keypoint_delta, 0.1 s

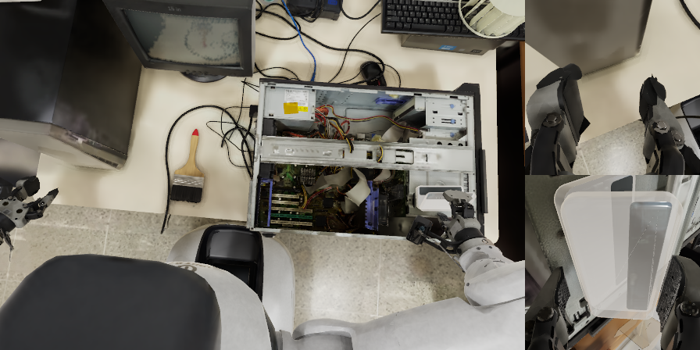R 488 824 35, 4 71 70, 4 -70 71, 76. L -560 820 75, 37 59 72, 90 -1 -45, 45. Camera 1025, 1 99 13, 100 -1 0

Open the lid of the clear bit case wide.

R501485511498508472498533481 L500500500496500502504500498
